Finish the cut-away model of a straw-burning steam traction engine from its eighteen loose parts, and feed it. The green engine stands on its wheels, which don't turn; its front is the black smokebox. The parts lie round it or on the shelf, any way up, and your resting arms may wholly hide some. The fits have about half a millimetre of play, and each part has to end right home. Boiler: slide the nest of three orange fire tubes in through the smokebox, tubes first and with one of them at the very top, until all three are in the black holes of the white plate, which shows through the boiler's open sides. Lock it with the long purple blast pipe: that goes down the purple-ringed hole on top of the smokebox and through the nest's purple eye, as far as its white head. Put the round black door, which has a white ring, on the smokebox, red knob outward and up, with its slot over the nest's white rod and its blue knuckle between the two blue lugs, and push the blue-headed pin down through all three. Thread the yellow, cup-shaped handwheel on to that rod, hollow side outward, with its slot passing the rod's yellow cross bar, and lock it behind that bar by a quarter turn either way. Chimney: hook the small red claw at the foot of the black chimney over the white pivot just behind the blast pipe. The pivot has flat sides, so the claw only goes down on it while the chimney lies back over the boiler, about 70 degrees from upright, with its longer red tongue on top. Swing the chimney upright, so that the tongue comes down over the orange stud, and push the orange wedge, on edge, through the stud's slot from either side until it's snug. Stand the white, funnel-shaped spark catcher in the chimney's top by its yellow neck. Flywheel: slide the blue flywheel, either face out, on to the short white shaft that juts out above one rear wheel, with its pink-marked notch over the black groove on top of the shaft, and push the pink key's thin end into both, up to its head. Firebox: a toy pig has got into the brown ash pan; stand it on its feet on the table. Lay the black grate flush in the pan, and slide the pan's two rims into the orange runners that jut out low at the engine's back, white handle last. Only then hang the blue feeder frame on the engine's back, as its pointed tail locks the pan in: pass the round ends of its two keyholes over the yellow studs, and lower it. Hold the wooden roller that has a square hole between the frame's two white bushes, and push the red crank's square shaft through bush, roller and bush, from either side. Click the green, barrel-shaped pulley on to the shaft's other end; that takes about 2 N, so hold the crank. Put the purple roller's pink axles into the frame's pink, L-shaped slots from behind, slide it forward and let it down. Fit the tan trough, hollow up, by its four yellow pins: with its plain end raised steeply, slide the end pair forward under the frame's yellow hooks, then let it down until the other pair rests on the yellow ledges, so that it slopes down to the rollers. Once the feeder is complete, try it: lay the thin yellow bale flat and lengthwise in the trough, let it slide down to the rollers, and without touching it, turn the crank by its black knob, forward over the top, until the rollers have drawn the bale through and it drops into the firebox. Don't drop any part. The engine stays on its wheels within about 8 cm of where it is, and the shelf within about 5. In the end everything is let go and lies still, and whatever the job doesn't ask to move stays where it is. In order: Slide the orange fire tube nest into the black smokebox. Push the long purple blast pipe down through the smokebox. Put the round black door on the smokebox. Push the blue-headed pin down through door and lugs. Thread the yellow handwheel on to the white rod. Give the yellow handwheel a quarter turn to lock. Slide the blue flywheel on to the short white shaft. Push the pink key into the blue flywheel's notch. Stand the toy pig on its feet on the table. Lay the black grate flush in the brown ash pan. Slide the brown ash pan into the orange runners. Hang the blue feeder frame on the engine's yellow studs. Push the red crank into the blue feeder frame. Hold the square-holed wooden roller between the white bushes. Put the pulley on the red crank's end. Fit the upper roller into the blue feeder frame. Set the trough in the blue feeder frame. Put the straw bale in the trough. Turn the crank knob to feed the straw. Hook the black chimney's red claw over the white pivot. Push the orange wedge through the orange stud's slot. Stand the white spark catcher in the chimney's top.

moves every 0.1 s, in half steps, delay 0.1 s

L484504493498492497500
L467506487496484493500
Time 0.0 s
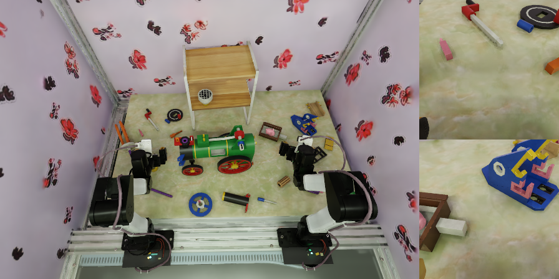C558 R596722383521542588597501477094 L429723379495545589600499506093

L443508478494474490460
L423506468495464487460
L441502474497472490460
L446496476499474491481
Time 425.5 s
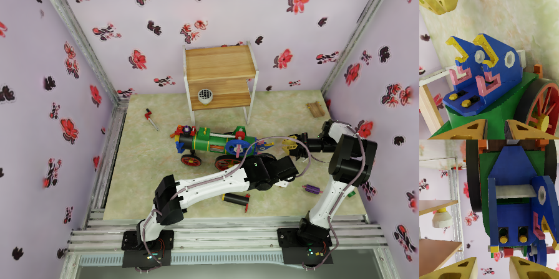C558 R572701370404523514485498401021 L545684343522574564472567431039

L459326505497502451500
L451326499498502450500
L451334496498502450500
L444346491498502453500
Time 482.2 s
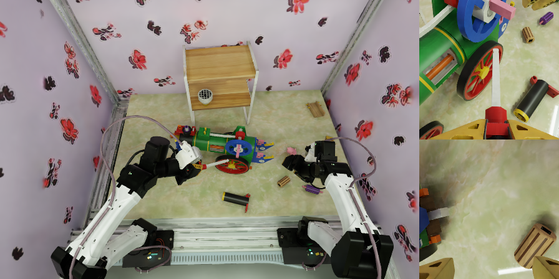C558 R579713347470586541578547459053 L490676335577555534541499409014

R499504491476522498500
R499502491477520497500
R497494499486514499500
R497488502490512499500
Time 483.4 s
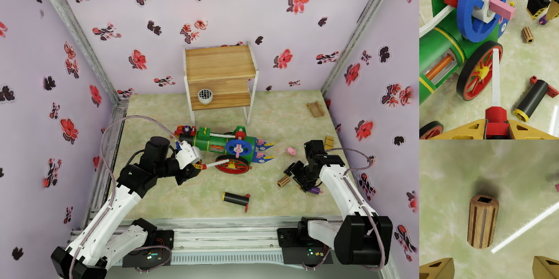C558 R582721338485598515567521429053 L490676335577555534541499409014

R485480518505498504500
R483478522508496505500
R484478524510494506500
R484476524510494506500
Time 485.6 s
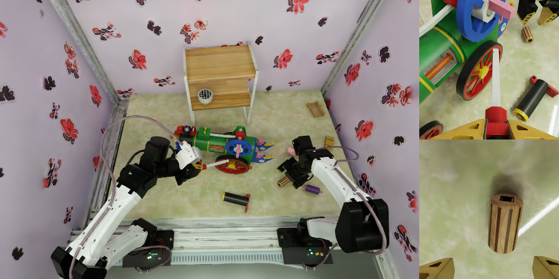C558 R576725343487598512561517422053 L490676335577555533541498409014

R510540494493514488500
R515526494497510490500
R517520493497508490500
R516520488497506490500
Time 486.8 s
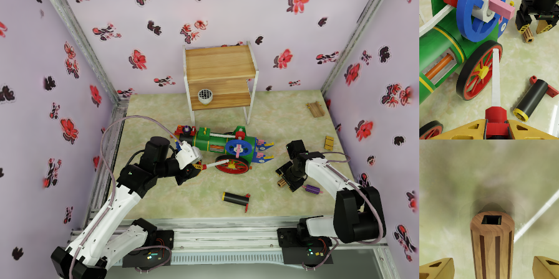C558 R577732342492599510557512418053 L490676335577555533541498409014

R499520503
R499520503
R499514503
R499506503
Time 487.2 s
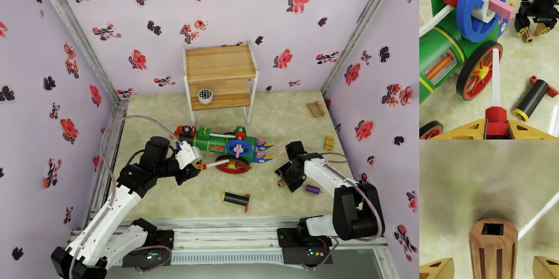C558 R577735342492599510556512418053 L490676335577555533541498409014

hold
hold
hold
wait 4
R501502497499500498460
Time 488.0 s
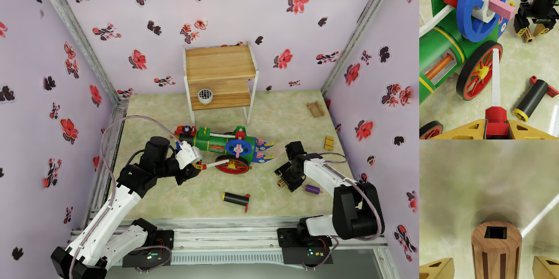C558 R577735343493599510557513419053 L490676335577555533541498409014

R499502498499500498460
R500502500500500500464
R500500500500500500472
R500500500500500500472
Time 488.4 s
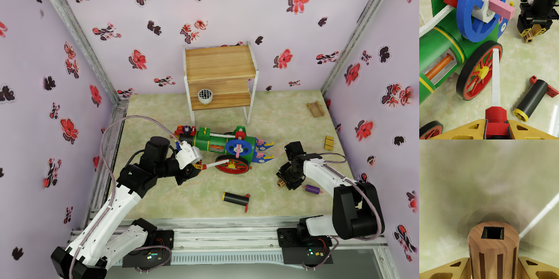C558 R577735343493599510557512419029 L490676335577555533541498409014

R500500500500500500472
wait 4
R498482480491496505490
R493462460482490508490
R491432461492480518490
R488404468505470527490
R486394480519464535490
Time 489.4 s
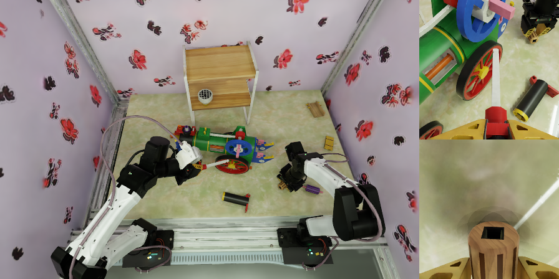C558 R577731338490599506560511421029 L490676335577555533541498409014

R483402482521458536490
R477416481520454537490
R474422483520452537490
R473418497524454537490
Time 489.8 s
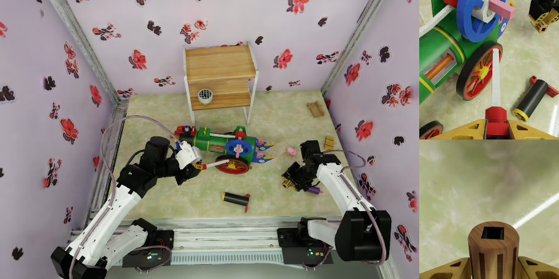C558 R578721336475596512569526432029 L490676335577555533541498409014

R470414508527454538490
R467412522529454537490
R467412531530454538490
R464416542527454538490
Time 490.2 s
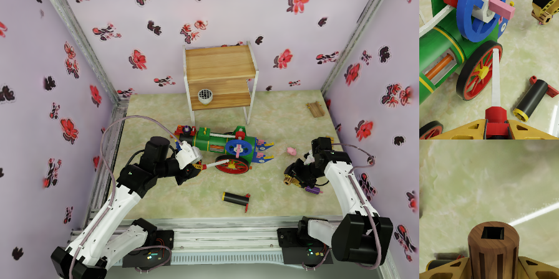C558 R576712339460590515575542449029 L490676335577555533541498409014

R464418549527456538490
R462416562528456539490
R463414571530458538490
R462426566526464536490
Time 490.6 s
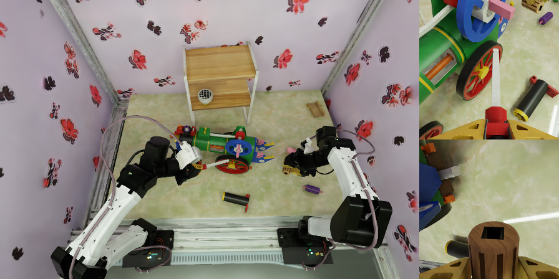C558 R573704349446583514577555467029 L490676335577555533541498409014

R463438552523470531490
R466448536518476527490
R469452530514480524490
R471454526512484521490
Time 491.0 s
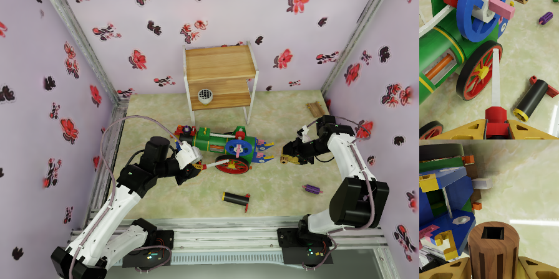C558 R571701357439578513575562478029 L490676335577555533541498409014

R471458522511486519490
R471462517512488516490
R472466516512490516490
R474468520511490514490
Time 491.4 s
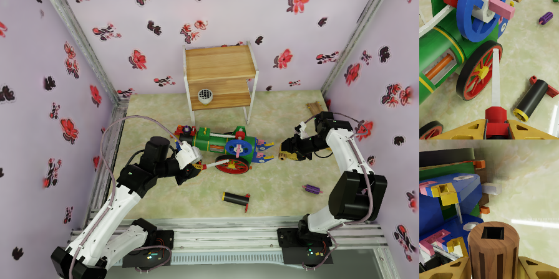C558 R569700359437577511575564481030 L490676335577555533541498409014

R477468525513490513490
R479468524513492513490
R481466518515494514490
R483464515515494514490
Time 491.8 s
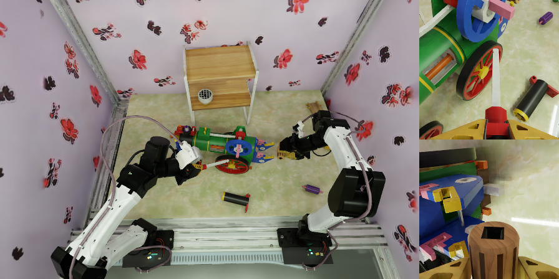C558 R569701360437577510575564482030 L490676335577555533541498409014

R483464515515494514490
R483466515513494513490
R483466515513494513490
R487468513512494512490
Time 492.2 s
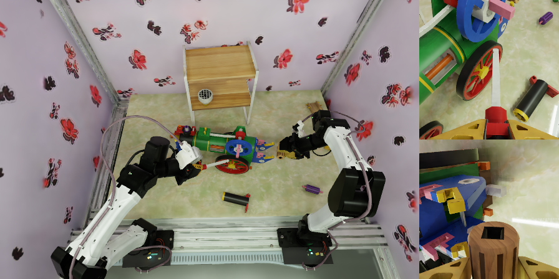C558 R568699361435575511574566484030 L490676335577555533541498409014

R488476507508496509490
R492488502504498507490
R495496499
hold
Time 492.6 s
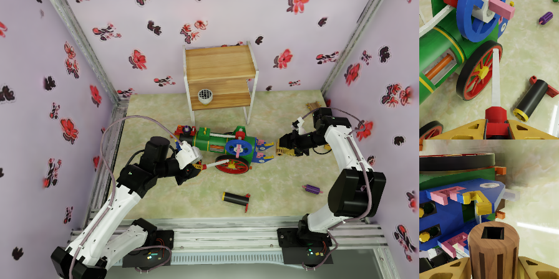C558 R566696363432572513571569488030 L490676335577555533541498409014

hold
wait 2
R499506498499498498490
R495510499
R495510499
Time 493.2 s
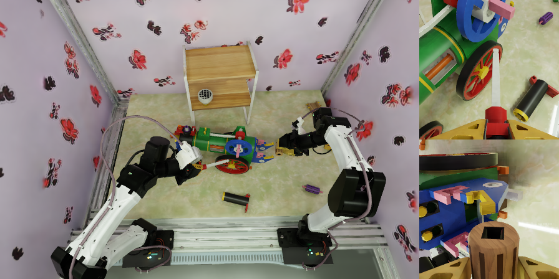C558 R566696362431572513571570489030 L490676335577555533541498409014

R497510499
R499510498
R502512499
R501510497
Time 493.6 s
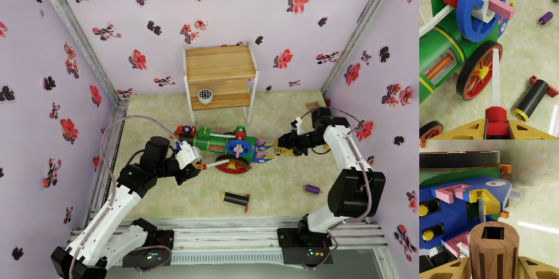C558 R565696363431572513571570490030 L490676335577555533541498409014

R502512496
R501510495
R501508497
R500506500
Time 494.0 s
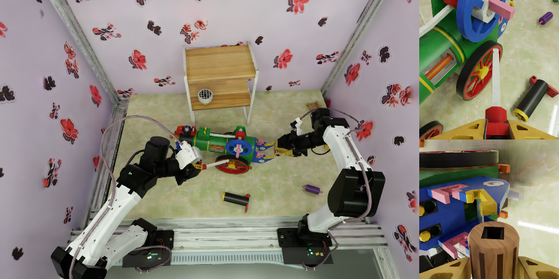C558 R565697362431572512571570489030 L490676335577555533541498409014

hold
hold
R500504500
R499504498
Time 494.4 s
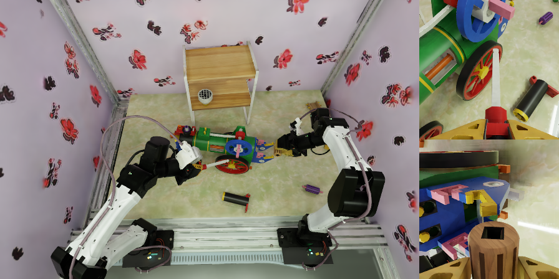C558 R565697362431572512571570489030 L490676335577555533541498409014

R499506498
R500504500
hold
R501502502
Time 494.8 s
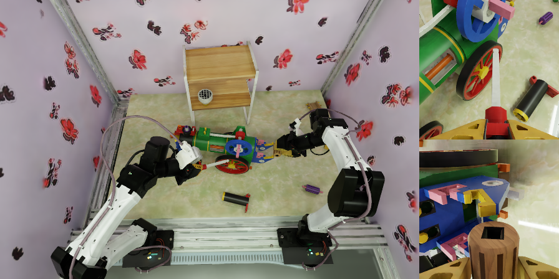C558 R564698362431572512571570488030 L490676335577555533541498409014

hold
R500504500
hold
hold
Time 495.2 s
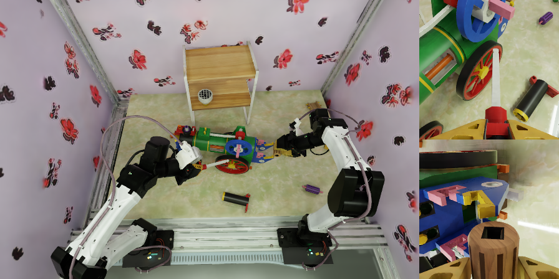C558 R564698362432572512571569488030 L490676335577555533541498409014

R498502501
hold
hold
hold
